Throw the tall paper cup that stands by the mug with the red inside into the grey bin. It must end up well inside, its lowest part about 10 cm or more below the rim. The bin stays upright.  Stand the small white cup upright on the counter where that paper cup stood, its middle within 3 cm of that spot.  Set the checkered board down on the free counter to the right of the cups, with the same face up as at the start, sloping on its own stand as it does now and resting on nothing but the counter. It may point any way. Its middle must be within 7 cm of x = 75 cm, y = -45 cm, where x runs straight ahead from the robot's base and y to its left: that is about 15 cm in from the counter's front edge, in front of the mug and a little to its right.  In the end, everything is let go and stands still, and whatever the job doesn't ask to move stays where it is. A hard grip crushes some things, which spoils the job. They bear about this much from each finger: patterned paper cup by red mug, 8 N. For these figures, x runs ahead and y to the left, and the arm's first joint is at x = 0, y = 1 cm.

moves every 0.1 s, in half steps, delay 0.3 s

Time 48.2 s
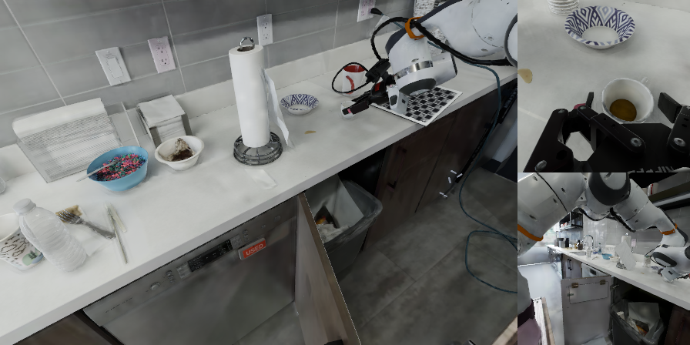C540 R575620486434558548559500581088e617526352

R564424415
R548442422
R526468435
R512486448
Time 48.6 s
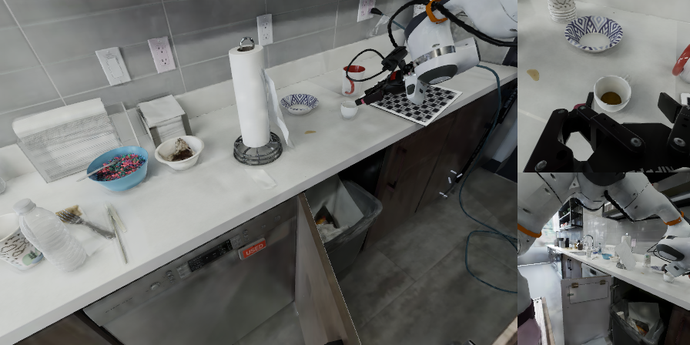C540 R585610482435557550560499580088e620517347

R503496457
R501500465
R501498469
R500496472
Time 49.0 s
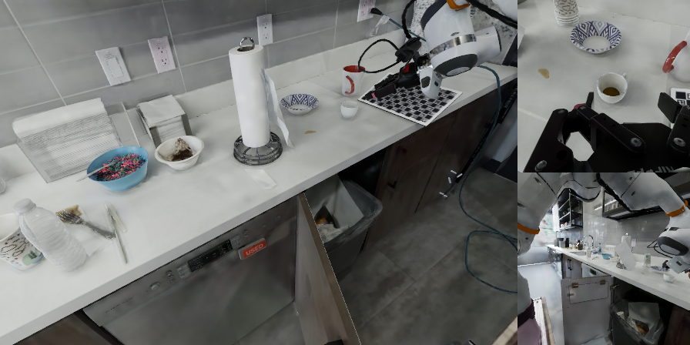C540 R590604477434557550560500580088e623511342

R500496472
R500494472
R500494476
R499494480
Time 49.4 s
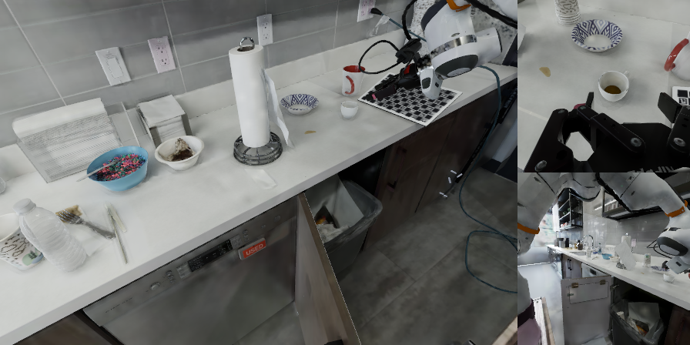C540 R590605476434557549560500580088e623511342

R499494482
R499496482
R499496482
R499496482
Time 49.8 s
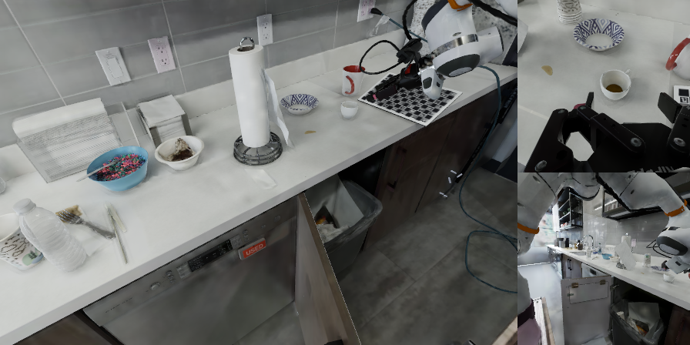C540 R590604475434558549560500580088e623510341

R499496482
R500496484
R500494486
R500494490
R501496494
R501498494
R499500496
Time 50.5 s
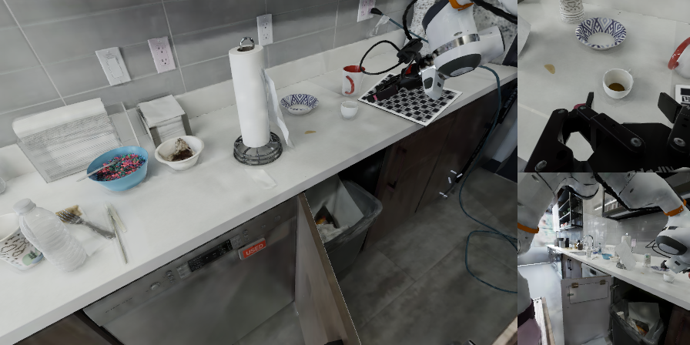C540 R590604474434558548559500581088e623509341

hold
hold
hold
hold
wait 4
